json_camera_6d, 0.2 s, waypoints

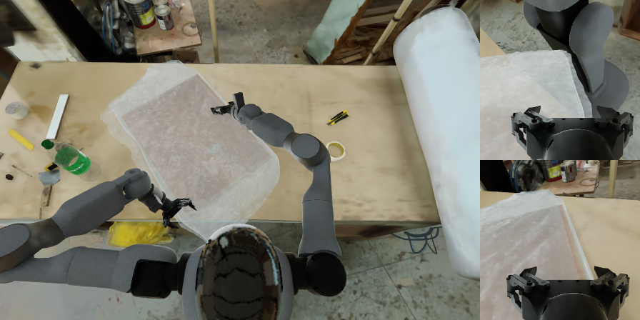R -107 -286 1262, -50 -33 80, 85 -37 38, 102. L -220 254 1027, 49 58 65, -70 71 -10, 102. Camera 1076, 1 -40 -92
{"right": {"position": [-0.107, -0.286, 1.262], "rotation": [-0.171, -0.868, -0.467, 0.848, -0.370, 0.378], "gripper": 0.102}, "left": {"position": [-0.220, 0.254, 1.027], "rotation": [0.522, 0.408, -0.749, -0.698, 0.709, -0.101], "gripper": 0.102}}

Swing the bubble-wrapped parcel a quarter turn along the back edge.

{"right": {"position": [-0.104, -0.293, 1.256], "rotation": [-0.239, -0.835, -0.496, 0.862, -0.418, 0.288], "gripper": 0.102}, "left": {"position": [-0.187, 0.273, 1.017], "rotation": [0.507, 0.371, -0.778, -0.684, 0.723, -0.101], "gripper": 0.102}}
